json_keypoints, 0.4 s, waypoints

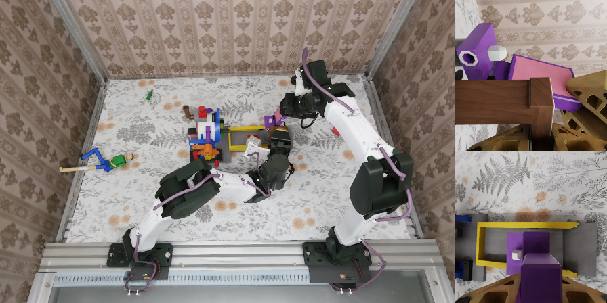R 410 -169 199, 46 32 -83, 6 -94 -33, 15. L 350 -147 164, 98 -19 -1, 0 -3 100, 10. Camera -158 1 948, 49 3 -87, 0 -100 -3
{"right": {"points": [355.2, -206.7, 299.1, 409.0, -151.8, 205.2, 411.1, -185.2, 193.6]}, "left": {"points": [232.0, -123.8, 165.1, 349.8, -147.2, 179.1, 349.7, -146.3, 148.7]}}

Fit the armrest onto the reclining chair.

{"right": {"points": [355.9, -205.3, 296.7, 410.1, -161.5, 198.5, 411.1, -180.6, 192.6]}, "left": {"points": [234.6, -121.3, 169.0, 352.6, -143.5, 178.5, 352.6, -142.9, 158.5]}}
